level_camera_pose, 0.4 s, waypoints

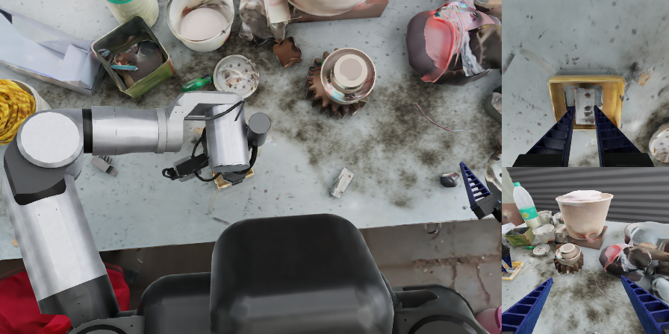R 413 770 142, -44 27 86, 89 2 45, 103. L -49 993 165, -8 100 -2, -38 -1 93, 31. Camera 1024, 0 99 15, 100 0 0
R603693285456527586589502545103 L488748291492600498462499593031

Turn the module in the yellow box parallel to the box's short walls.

L488748291492600498462499593046
